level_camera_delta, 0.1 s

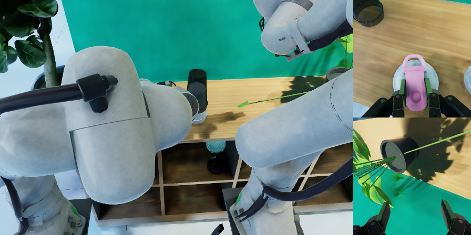R 425 513 885, 60 75 30, -79 62 3, 87. L -61 751 794, -26 73 63, 92 -1 39, 34. Camera 1092, 0 68 73, 100 0 0

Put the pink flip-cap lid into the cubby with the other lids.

R500500500500500500499 L499456494498500500466
